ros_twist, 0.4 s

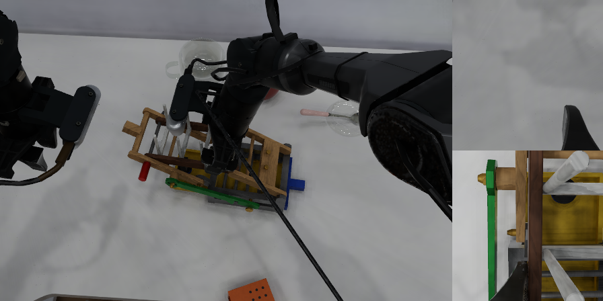R 389 19 105, 5 25 -97, 99 -11 2, 80. L 310 255 188, 0 5 -100, -100 9 0, 29. Camera 8 -16 694, 54 3 -84, 5 -100 0

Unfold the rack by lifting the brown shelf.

right_twist: {linear: {x: -0.011, y: -0.083, z: 0.065}, angular: {x: 0.00, y: 0.00, z: 0.00}}
right_gripper: {position: 0.039}
left_twist: {linear: {x: 0.000, y: 0.000, z: 0.000}, angular: {x: 0.00, y: 0.00, z: 0.00}}
left_gripper: {position: 0.030}
